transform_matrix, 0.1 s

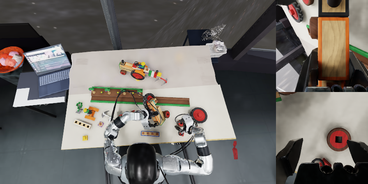R 217 -269 67, 43 31 -85, 39 -91 -14, 73. L 283 -101 124, 20 -72 -67, 18 69 -70, 31. Camera 77 4 1031, 37 1 -93, -3 -100 -2
right matrix: 0.814 0.394 0.426 0.217 0.277 -0.909 0.311 -0.269 0.510 -0.135 -0.850 0.067; gripper: 0.073
left matrix: -0.963 0.185 0.197 0.283 -0.014 0.694 -0.720 -0.101 -0.270 -0.696 -0.665 0.124; gripper: 0.031

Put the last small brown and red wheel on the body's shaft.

right matrix: 0.845 0.360 0.395 0.212 0.291 -0.930 0.223 -0.283 0.448 -0.074 -0.891 0.057; gripper: 0.074
left matrix: -0.953 0.202 0.224 0.291 -0.026 0.685 -0.729 -0.102 -0.300 -0.701 -0.647 0.130; gripper: 0.018
